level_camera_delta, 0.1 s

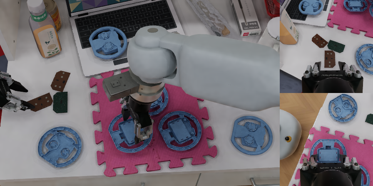R -21 949 425, -16 98 -7, -42 0 91, 63. L -281 966 524, 45 86 22, 45 0 -89, 51. Camera 1007, 0 87 49, 100 0 0

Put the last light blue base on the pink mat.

R499499500500500500489 L501501498500500500498
